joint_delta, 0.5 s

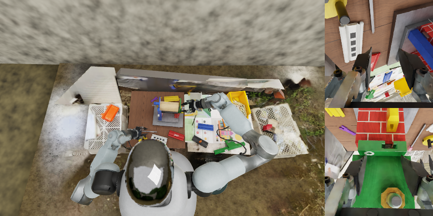R joints 6 26 -52 90 -138 7 57, 459 -156 197, 5 73 -68, -100 7 0, 45. L joints 80 -56 -23 -128 -146 -12 -66, 299 93 112, 29 -55 -78, 92 -6 39, 34. Camera 63 -34 1337, 33 1 -94, 3 -100 0

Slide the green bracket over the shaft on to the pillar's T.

R501506499505500508495498 L500500500500500500500501
